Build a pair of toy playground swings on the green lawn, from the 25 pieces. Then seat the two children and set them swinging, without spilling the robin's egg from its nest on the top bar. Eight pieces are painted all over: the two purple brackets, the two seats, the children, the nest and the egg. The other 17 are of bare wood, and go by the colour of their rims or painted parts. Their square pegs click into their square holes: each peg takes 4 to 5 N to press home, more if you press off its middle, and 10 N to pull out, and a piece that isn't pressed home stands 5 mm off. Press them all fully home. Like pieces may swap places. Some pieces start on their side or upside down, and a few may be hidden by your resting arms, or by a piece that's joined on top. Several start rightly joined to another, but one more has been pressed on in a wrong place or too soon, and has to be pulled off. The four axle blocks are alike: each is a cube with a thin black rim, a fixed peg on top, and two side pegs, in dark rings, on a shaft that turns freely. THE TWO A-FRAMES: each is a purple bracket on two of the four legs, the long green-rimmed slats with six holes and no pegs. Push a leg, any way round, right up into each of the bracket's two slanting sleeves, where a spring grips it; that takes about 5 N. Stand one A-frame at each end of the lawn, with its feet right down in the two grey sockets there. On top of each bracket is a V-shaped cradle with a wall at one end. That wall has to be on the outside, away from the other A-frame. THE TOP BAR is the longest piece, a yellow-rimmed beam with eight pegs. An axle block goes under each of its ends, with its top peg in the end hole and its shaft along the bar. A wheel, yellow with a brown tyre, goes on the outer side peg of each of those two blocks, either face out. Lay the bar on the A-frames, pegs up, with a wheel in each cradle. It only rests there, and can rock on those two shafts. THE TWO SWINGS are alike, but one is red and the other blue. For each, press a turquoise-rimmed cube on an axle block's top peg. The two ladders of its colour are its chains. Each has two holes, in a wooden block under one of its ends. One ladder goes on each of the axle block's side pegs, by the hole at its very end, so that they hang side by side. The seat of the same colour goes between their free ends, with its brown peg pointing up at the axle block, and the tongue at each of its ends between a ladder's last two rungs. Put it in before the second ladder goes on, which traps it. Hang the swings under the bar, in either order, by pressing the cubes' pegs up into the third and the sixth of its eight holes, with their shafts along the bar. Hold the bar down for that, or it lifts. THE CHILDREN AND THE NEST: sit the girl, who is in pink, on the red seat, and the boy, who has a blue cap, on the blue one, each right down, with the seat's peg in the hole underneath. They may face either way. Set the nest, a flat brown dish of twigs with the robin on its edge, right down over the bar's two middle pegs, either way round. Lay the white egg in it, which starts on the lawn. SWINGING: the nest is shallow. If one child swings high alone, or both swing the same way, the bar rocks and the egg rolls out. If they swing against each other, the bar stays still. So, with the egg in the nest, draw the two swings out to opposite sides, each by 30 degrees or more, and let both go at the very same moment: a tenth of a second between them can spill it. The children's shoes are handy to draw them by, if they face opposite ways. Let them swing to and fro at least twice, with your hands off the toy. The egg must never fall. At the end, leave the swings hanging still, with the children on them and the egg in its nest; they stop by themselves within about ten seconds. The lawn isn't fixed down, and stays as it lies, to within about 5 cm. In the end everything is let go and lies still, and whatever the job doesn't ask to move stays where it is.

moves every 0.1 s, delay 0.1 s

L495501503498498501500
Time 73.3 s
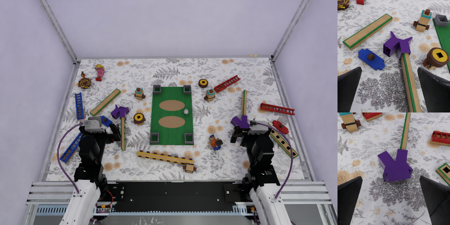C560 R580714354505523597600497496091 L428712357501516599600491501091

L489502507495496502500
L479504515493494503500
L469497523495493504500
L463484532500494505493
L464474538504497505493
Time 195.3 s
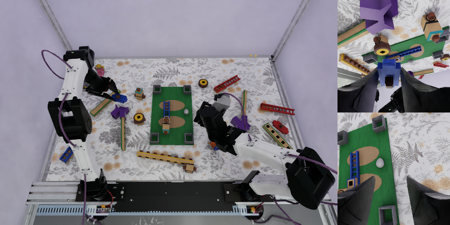C560 R531706370498541591593533487049 L439701387530595503535486592033

R454477521513508516500 L544489513495489483490
R454479520513508516500 L543491516495489483490
R455481518513507515500 L542493518496489484490
R455483517512507514500 L542497520496489484490
R455483517512507515500 L542500521495490483490
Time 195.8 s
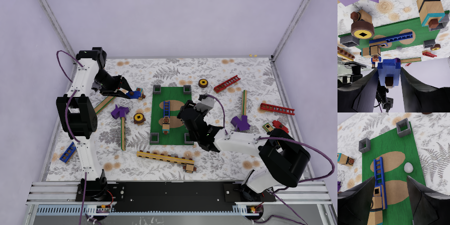C560 R515706375498531595589544487049 L454702390545589499522490597033

R455482517512507515500 L540502520495490483490
R454484516512507515500 L538507518493491483490
R455485516512507515500 L536510517492491483490
R457485515512506515500 L534510515492492484490
R470486511509505512500 L525506512494494487490
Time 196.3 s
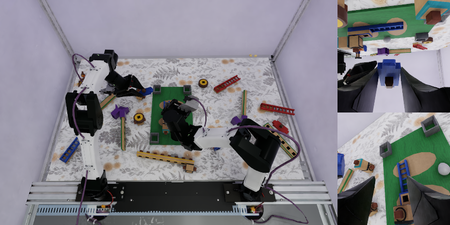C560 R497706380500520598582556489049 L467708395559581497511495599033

R475486509509505512500 L519502509496495490490
R477486507508505512500 L514498508497496491490
R475487507508504511500 L512498506497497492490
R477491505507503510500 L510499505497498493490
R481491505506503508500 L509499503497498494490
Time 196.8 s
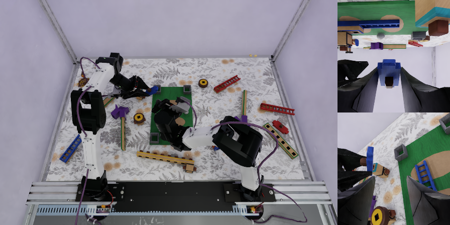C560 R489705383502512599576564491049 L471710398564577497507499600033

R484491505505503507500 L509498502498499494490
R485491504505502506500 L509497502498499495490
R486492502504501505500 L508497502499499495490
R486494502505502506500 L507497502499500495490
R485495502506502506500 L506497501499500496490
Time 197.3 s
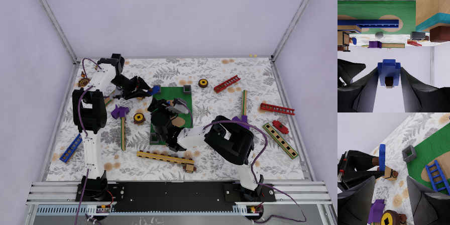C560 R485704384503507600572569493049 L472711398566575496506500600033

R487495502505502505500 L505496501499500496490
R490495501503501504500 L504495501499500496490
R493493500502501503500 L504495501499500496490
R493492500 L504495501499500496490
R493493500 L504495501499500496490
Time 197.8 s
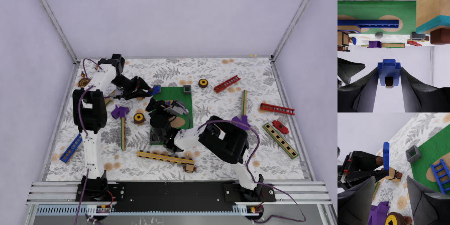C560 R484704385505503600569572494049 L473712398566575496505500600033

R493495500 L504495501499500496490
R493495500 L504495501500500497490
R492495500 L503495501
R492496500 L502495501
R493496500 L501495501
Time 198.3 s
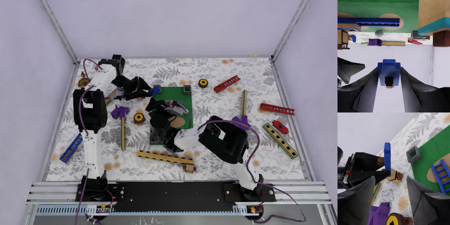C560 R484704385505503600568573494049 L473711398568573495505502600033

R493496500 L501496501
R493496500 L501496501
R493496500 L501496502
R493496500 L501496501
R493496500 L501496501
R494498499 L501496501
R496502499 L501496501
R498505499 L501496502
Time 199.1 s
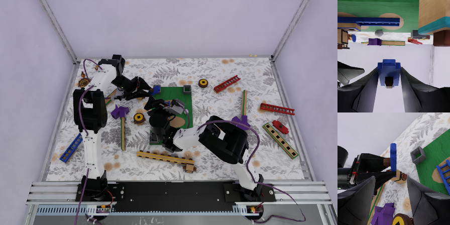C560 R482701385505502600567574495049 L473711398568573495505502600033

R499505500 L501496501
R500504500 L501496501
R500503500 L500496502
R500503500 L500496502
R500503500 L500496502
R500503500 L500496502
R500502500 L500496502
R500503500 L500496502
R500502500 L500497501
R500502500 L500497501
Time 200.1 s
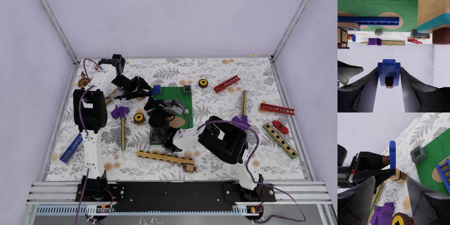C560 R482702385505502600567574495049 L474711398568573496505501600033

R500502500
R500502500
R500502500
R500502500
hold
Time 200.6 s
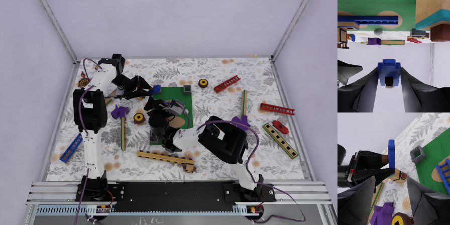C560 R482702385505502600568574495049 L474710399568573496505500600033

hold
hold
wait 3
R501500507501500500500
R503499515502501501500
R504499521
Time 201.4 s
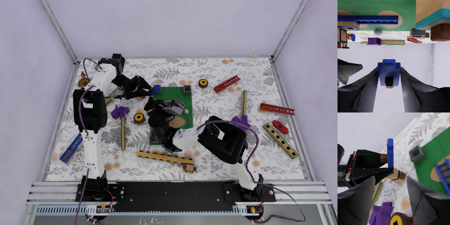C560 R482703385505503600569572495049 L474710398568573496505501600033

R503497522502501502500
R505494523502501503500
R504493519503500503500
R502495515502499502500
R501496513
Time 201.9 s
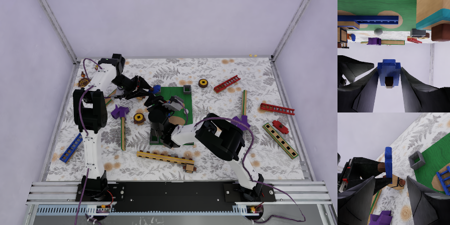C560 R483704391508502600569572493049 L474710398568573496505501600033

R501495514502498502500
R502495514502498502500
R502496514
R502496513
R501495510
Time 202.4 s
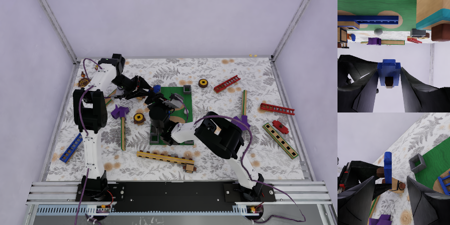C560 R483704394507501600569572494049 L474710398568573496505501600033

R501495507
R502496506
R502497505
R502497505
R501497504
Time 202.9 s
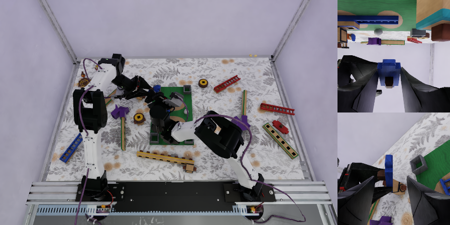C560 R483703395506501600569573495049 L474710398568573496505501600033

R501497504
R501497504
R501497504
R502496503
R502496503
R501497502
R500497501
R500498501
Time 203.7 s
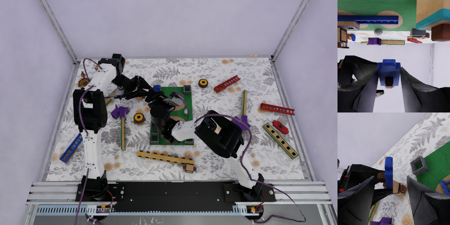C560 R483703396506501600568573495049 L474710398568573496505501600033

R500498501
R500498500
R500498501
R501498501
R500498500
R500498501
R501498501
R501498500
R501498500
R501498501
R501498500
R501498500
R501498500
R501498500
R501498500
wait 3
R501500500499500500460
R501500500499500500460
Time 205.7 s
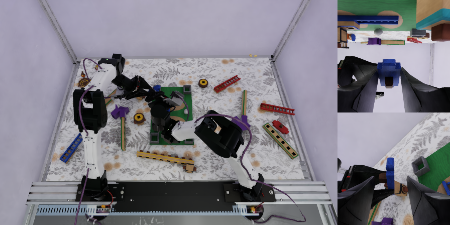C560 R483703396506500600567574496037 L474710398568573496505501600033

R501500500499500500463
R500500500499500500489
R500500500499500500489
R500500500499500500489
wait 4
L500501500500500500523
L500500500500500500523
